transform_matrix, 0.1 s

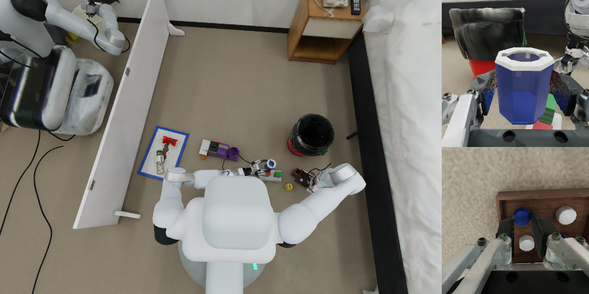R 283 -586 20, 5 -3 -100, 55 84 0, 20. L 364 -277 206, 35 -93 -7, -94 -35 0, 58. Camera 29 30 1491, 32 1 -95, 5 -100 0
right matrix: -0.835 0.549 0.046 0.283 0.548 0.836 -0.033 -0.586 -0.057 -0.002 -0.998 0.020; gripper: 0.020
left matrix: 0.025 -0.936 0.351 0.364 -0.061 -0.352 -0.934 -0.277 0.998 0.002 -0.066 0.206; gripper: 0.058

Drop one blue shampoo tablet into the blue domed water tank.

right matrix: -0.834 0.549 0.053 0.286 0.548 0.836 -0.029 -0.583 -0.061 0.005 -0.998 0.019; gripper: 0.007
left matrix: 0.024 -0.936 0.351 0.364 -0.060 -0.351 -0.934 -0.277 0.998 0.002 -0.064 0.207; gripper: 0.017
